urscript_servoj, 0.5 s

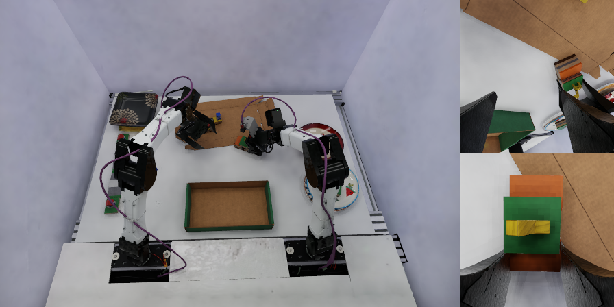R joints 16 118 75 -13 -32 -42, 434 -112 20, 31 64 -71, 92 -40 5, 48. L joints -22 123 108 -56 9 -72, 425 76 99, 23 -26 -94, 71 -61 35, 76. Camera -158 4 953, 51 -2 -86, -3 -100 1
servoj([0.2736, 2.0648, 1.3076, -0.2269, -0.5629, -0.7357]) # right
rq_move(123) # right
servoj([-0.3835, 2.1495, 1.8784, -0.9831, 0.1552, -1.2487]) # left
rq_move(46) # left

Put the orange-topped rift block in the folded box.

servoj([0.3074, 1.9736, 1.2801, -0.2908, -0.5555, -0.7176]) # right
rq_move(245) # right
servoj([-0.3873, 2.1645, 1.8821, -1.1452, 0.2291, -1.4948]) # left
rq_move(45) # left
